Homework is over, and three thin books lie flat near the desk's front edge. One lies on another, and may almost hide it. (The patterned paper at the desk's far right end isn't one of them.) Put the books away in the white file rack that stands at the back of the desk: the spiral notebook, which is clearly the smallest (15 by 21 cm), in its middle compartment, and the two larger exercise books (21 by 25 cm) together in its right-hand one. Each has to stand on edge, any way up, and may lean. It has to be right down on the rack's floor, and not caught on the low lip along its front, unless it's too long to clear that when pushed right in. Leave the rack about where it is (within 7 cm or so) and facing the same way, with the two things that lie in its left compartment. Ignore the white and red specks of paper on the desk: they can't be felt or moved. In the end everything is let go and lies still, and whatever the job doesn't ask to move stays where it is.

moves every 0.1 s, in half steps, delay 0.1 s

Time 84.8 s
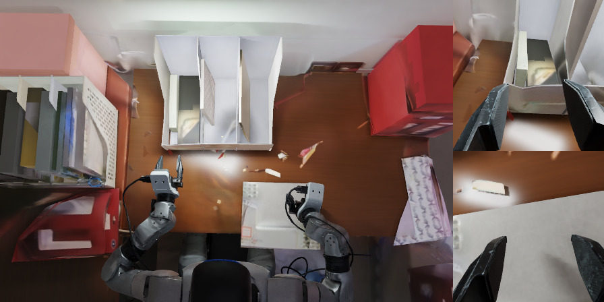C579 R550786268484582555595528487057e568748203 L456758295503525597599488500045e424753216

R504494476514508511500
R504494476514508511500
R504494471515508513500
R504494467516508515500
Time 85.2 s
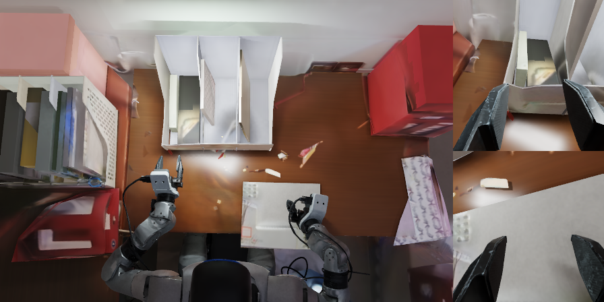C579 R550784263479574564591539485057e564749192 L456758295503525597599488500045e424753216

R504494471514508511500
R504494471514508511500
R502496468515508513500
R503498463513508514500
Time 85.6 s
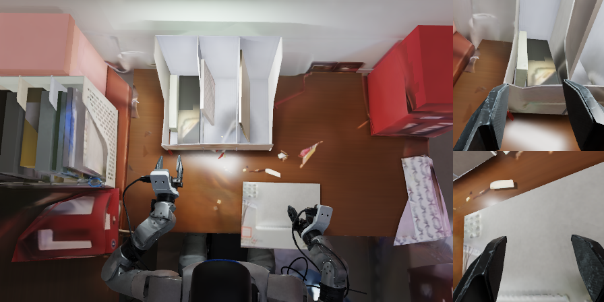C579 R550783259477566572587548485057e559748184 L456758295503525597599488500045e424753216

R501498471511506510500
R501498471512506512500
R502498466513508514500
R503500459512508516500
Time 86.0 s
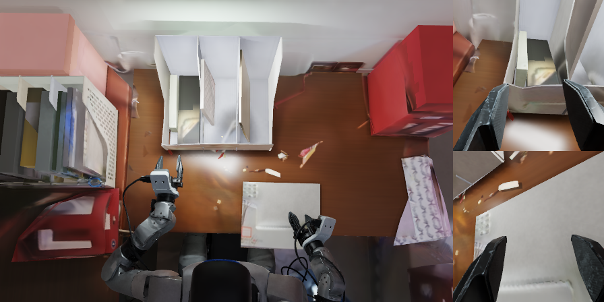C579 R550781255474556579581557486057e554747177 L456758295503525597599488500045e424753216

R503502465510508513500
R503504463506508513500
R501504460503508516500
R499506456502508519500
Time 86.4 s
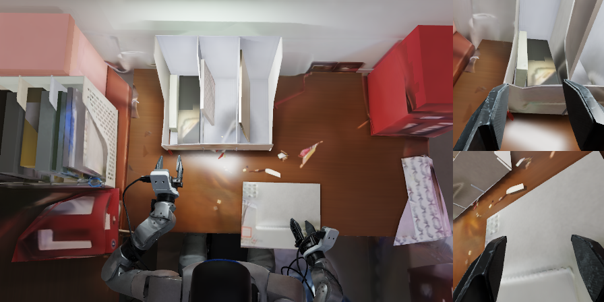C579 R550780250473548584575565487057e548744172 L456758295503525597599488500045e424753216

R500506458502510519500
R502506457501510517500
R501506455501508520500
R500506453499508521500
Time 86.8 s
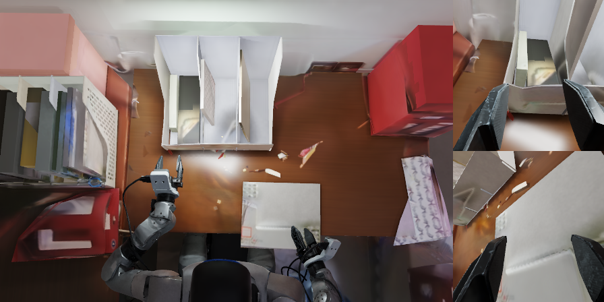C579 R550780244472541587567573487057e544742169 L456758295503525597599488500045e424753216

R500506453499510521500
R500504453500512522500
R501504455500512524500
R500506453500510524500
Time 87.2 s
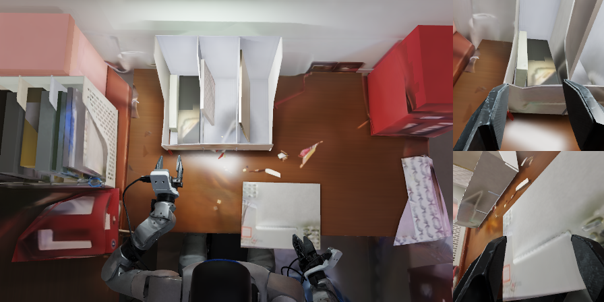C579 R551780239471536589558580486057e542740167 L456758295503525597599488500045e424753216

R498504454500510522500
R498506463497508517500
R497506466497508517500
R496506464497508517500
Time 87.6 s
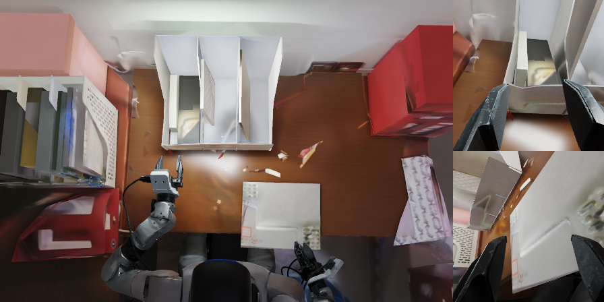C579 R551779235471531591550586487057e540739166 L456758295503525597599488500045e424753216

R497506461497508517500
R495504462497508517500
R496504464497508517500
R497504466496508515500
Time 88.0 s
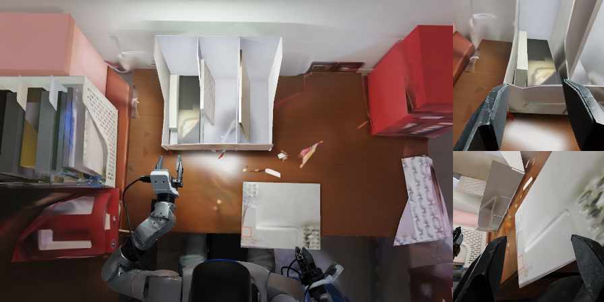C579 R551779231471527592542590487057e540738165 L456758295503525597599488500045e424753216

R496506469495508513500
R497506470495508513500
R497506470495508513500
R497506470494506512500
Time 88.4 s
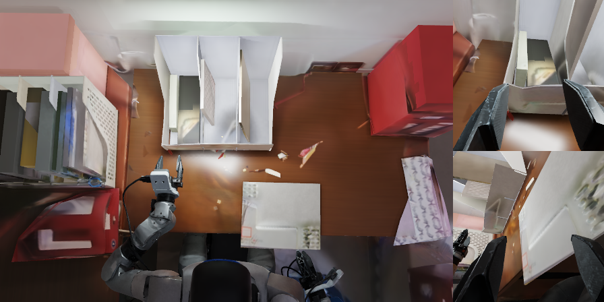C579 R551779229472524593537592487057e539737165 L456758295503525597599488500045e424753216

R495506471494506512500
R495506471494506512500
R497506470494506512500
R497506470494506512500
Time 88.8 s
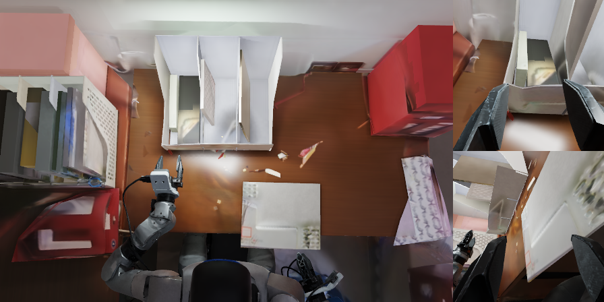C579 R551779227472522593533593488057e539737165 L456758295503525597599488500045e424753216

R497504470494506510500e486494493
R495504471494506510500e486492493
R497506470493506508500
R497508470494504510500
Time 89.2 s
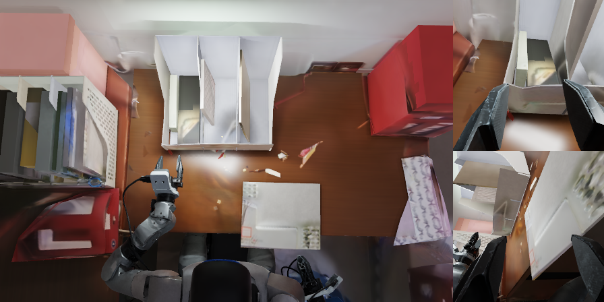C579 R551779225473519594528595489057e538737165 L456758295503525597599488500045e424753216

R498508468494506510500
R497508470493504508500
R495508476492504506500
R494508478491504504500
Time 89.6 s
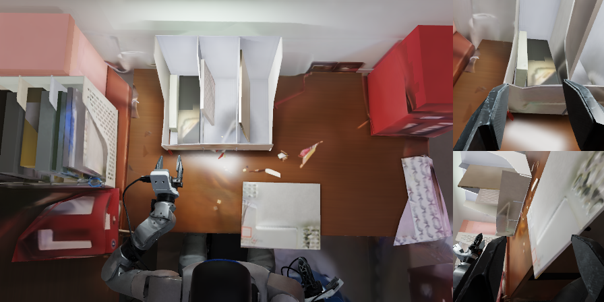C579 R551779224473518595526596489057e538737165 L456758295503525597599488500045e424753216

R494508478491502504500
R494508478491502504500
R495508480493502503500
R496506486495502503500
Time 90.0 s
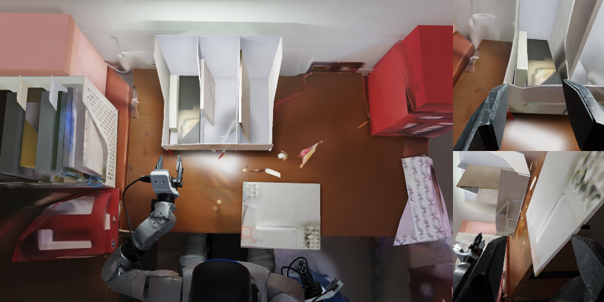C579 R551779222473520594525596487057e538737164 L456758295503525597599488500045e424753216

R498504490
R499502494
hold
hold
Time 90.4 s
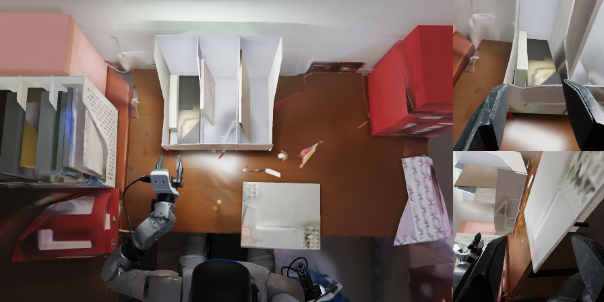C579 R551779221474521594524596485057e538736164 L456758295503525597599488500045e424753216

hold
R496512502503502505500
R495522503505504511500
R494530505507506514500
R493528503504504514500
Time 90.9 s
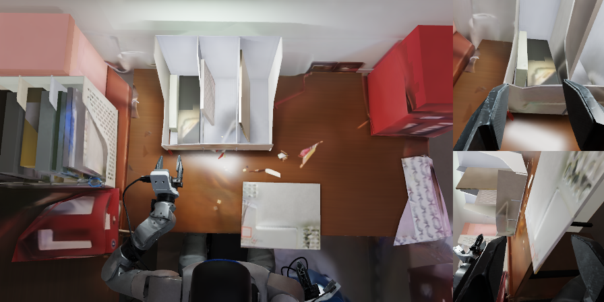C579 R550782222475517595519597487057e538739165 L456758295503525597599488500045e424753216

R493530503504504514500
R494530505505504515500
R492532506506504517500
R491532504506504517500
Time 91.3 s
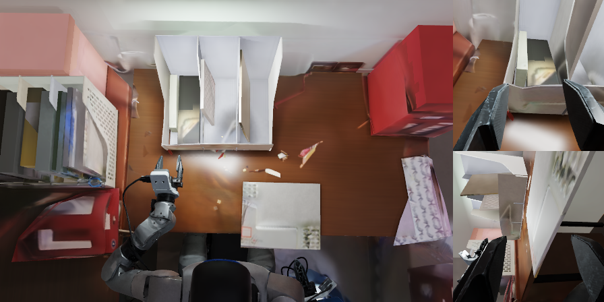C579 R549788223476510597508599491057e539745169 L456758295503525597599488500045e424753216

R490526511506504513500
R489522519504504509500
R489518523503502505500
R490516525501500506500
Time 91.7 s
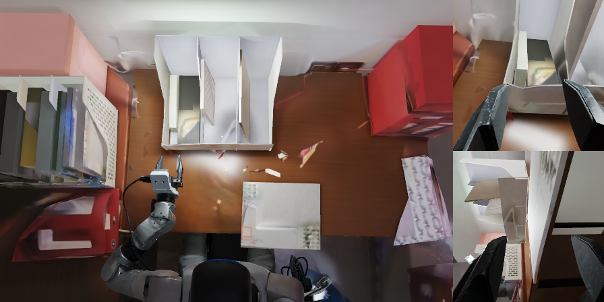C579 R547792226478507597502600494057e539749172 L456758295503525597599488500045e424753216

R491514524
R493510517500500504500
R493506517
R492504520
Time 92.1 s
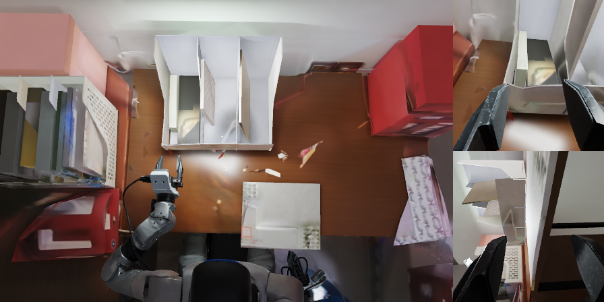C579 R546793228478507597501600493057e539750173 L456758295503525597599488500045e424753216

R491500524
R494496525
R496496524
R495496522
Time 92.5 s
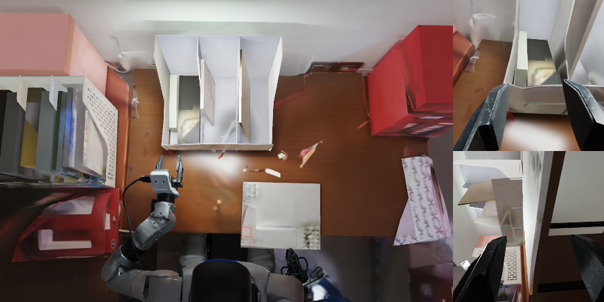C579 R546794231478508597501600492057e538751174 L456758295503525597599488500045e424753216

R495494522
R496494520
R496494520
R496494520
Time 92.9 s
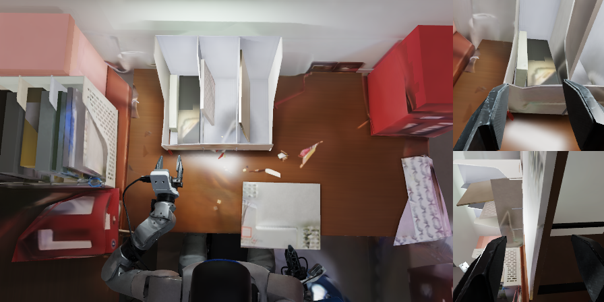C579 R545794233478508597500600492057e538752175 L456758295503525597599488500045e424753216

R497494521
R497494521
R496494520
R496494520
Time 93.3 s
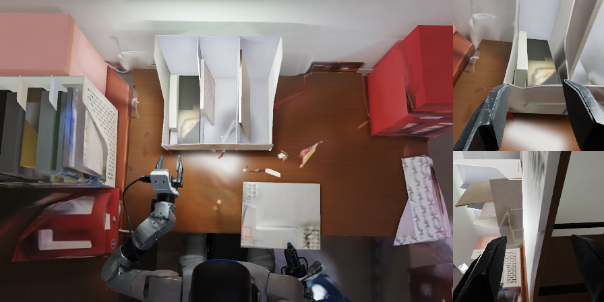C579 R544795234478508597500600491057e537752175 L456758295503525597599488500045e424753216

R496494520
R497494521
R498492519
R499492516
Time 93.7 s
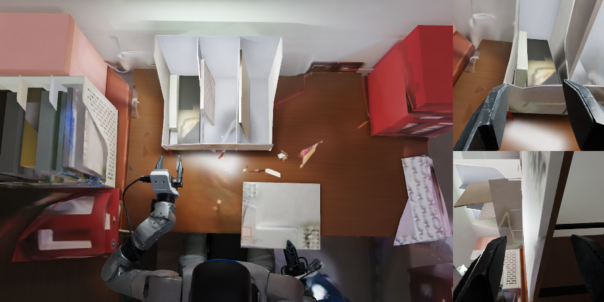C579 R544795236478509597500600491057e537753176 L456758295503525597599488500045e424753216

R499492512505500502500
R499494512
R499494512
R500494509
